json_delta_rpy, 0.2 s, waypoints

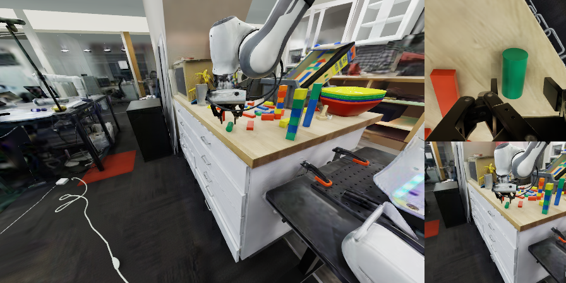R 493 243 39, 23 -19 -95, 62 78 -1, 57. Camera -9 538 250, 82 -34 -47, -41 -91 -6

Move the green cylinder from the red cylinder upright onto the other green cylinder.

{"arm": {"position": {"x": -15.1, "y": -4.2, "z": -12.0}, "rotation": {"roll": -10.9, "pitch": -14.4, "yaw": 0.1}}}
